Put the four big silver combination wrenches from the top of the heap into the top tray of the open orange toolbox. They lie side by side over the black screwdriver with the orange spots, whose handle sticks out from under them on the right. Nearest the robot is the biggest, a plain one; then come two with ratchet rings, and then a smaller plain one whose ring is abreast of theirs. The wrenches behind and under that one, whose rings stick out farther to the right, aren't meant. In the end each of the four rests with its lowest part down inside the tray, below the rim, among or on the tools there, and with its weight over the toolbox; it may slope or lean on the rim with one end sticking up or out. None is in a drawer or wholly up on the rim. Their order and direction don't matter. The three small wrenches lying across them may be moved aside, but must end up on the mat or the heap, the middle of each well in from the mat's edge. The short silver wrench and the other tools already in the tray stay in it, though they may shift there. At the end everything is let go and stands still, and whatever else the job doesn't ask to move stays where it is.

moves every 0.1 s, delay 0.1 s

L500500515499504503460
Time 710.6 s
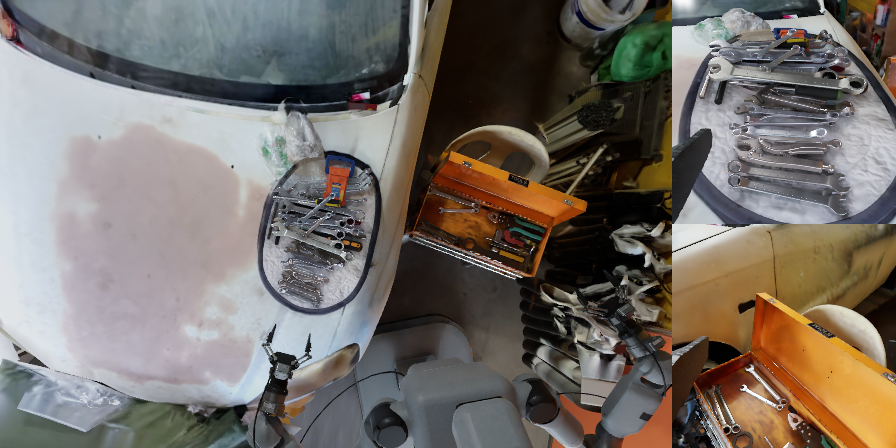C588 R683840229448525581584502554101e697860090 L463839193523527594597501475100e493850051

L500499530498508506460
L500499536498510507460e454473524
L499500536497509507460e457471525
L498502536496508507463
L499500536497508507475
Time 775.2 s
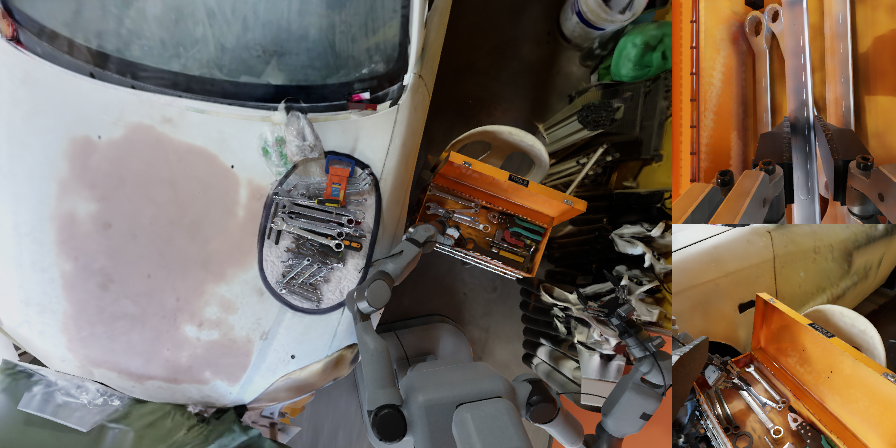C588 R683840229448525581584502554101e697860090 L613954287552577539474557422014e517844209

L501506501
L502505501
L501505501
L502505501
L501504501
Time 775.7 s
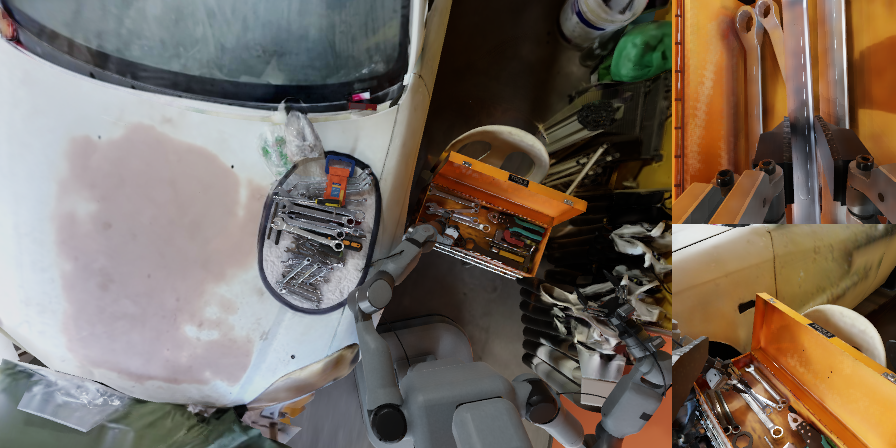C588 R683840229448525581584502554101e697860090 L614957287552576539474557422014e518846209

L502502500
hold
hold
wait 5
L500499500500500499514
L500499500500500499512
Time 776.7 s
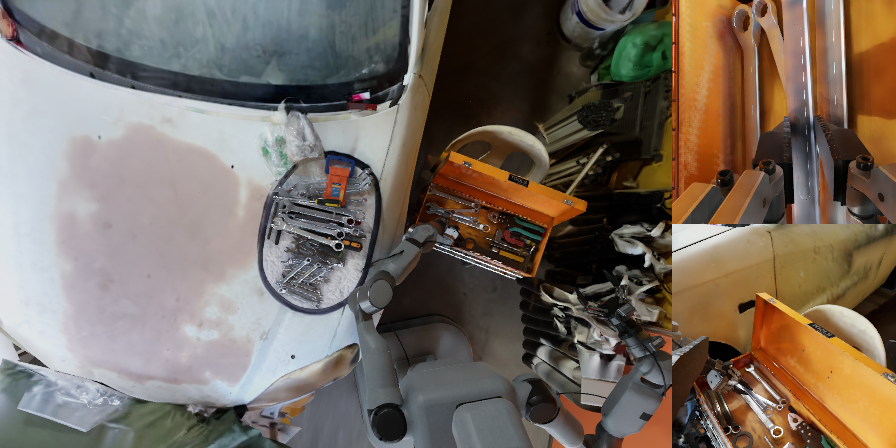C588 R683840229448525581584502554101e697860090 L614958287552576539474557422015e519847209

L499500501500500500511
hold
hold
hold
hold
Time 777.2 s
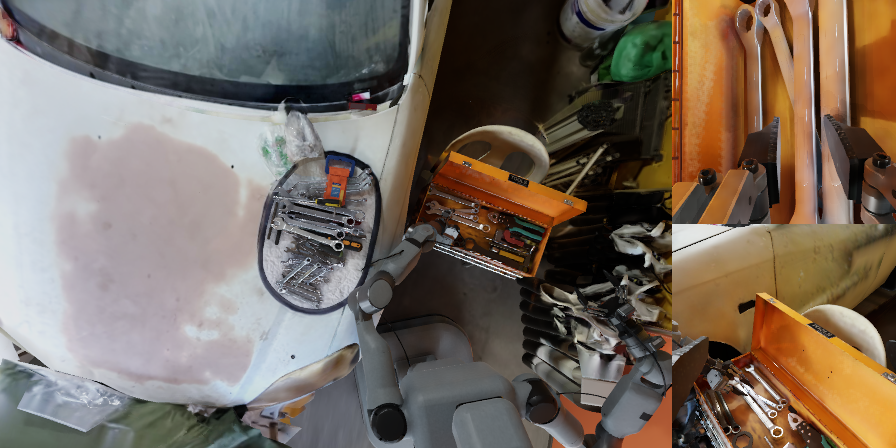C588 R683840229448525581584502554101e697860090 L614958288552576539475557422026e518846209

L493491494
L487482490
L488459494
L495443497
L496433498
L490436497
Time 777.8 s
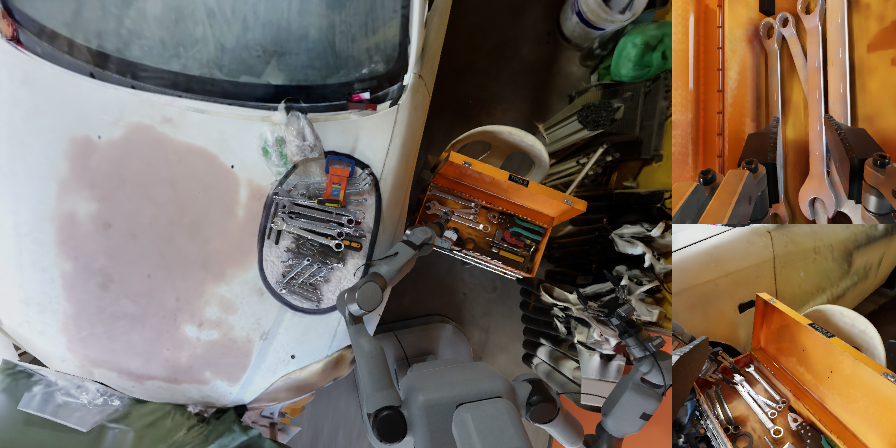C588 R683840229448525581584502554101e697860090 L609942285552576539475557422026e508835208

L482439496
L477441495500500501500e466468486
L469446494500500502500e463471482
L467448493500501501500
L461453492500501502500
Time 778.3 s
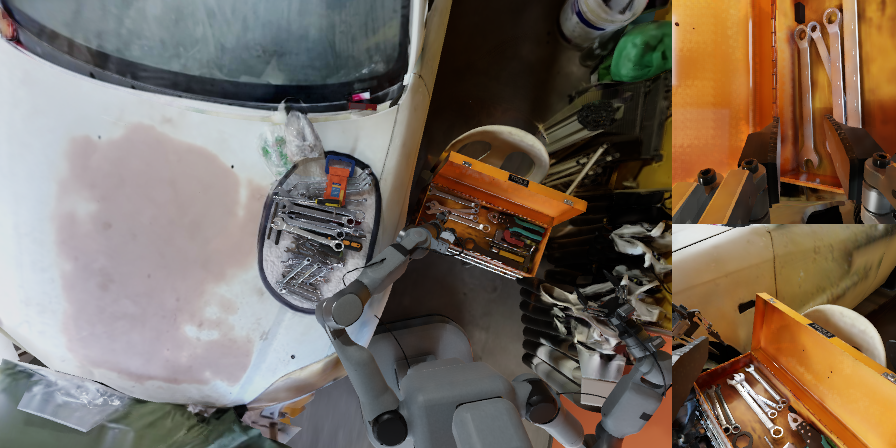C588 R683840229448525581584502554101e697860090 L597914282551578538473556421026e493818202

L458455492
L456457491500500502500
L455459490500500503500
L456459491
L455459491500500502500
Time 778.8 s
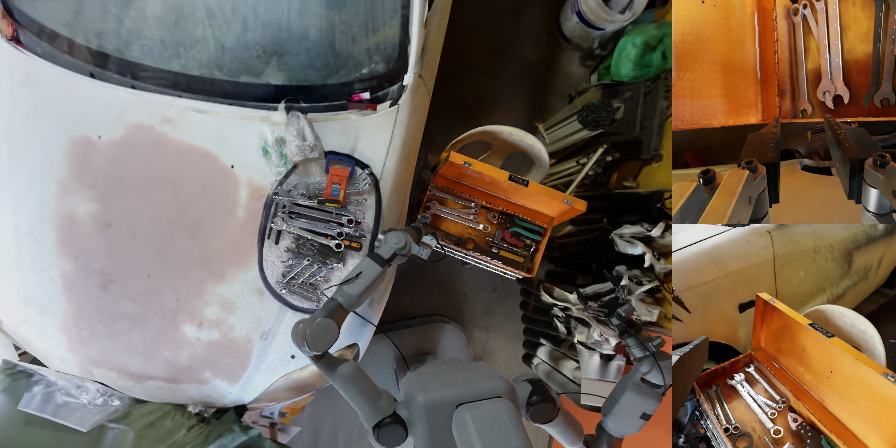C588 R683840229448525581584502554101e697860090 L576893277548580537470554421026e477804188

L454460492500500503500
L456458492
L455459492500500502500
L454459492500500503500
L455458494e483495470
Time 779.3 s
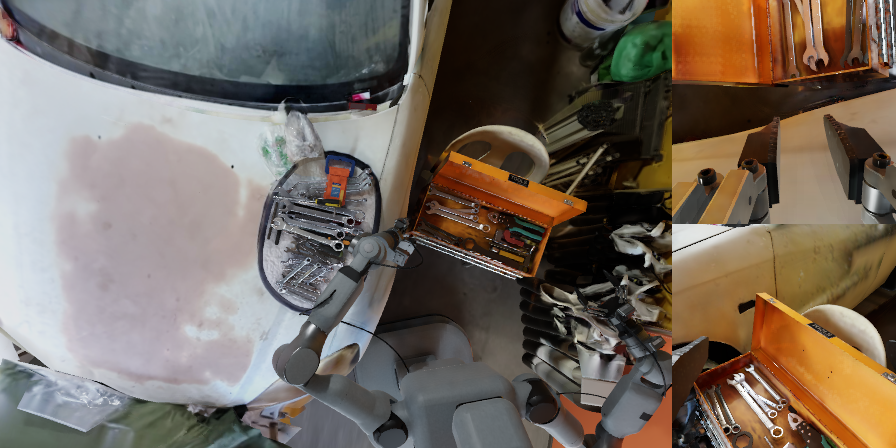C588 R683840229448525581584502554101e697860090 L553874271545582535467551421026e466796172

L454457495500499502500e484497471
L454458494
L455456495501499502500
L459466496
L466473497
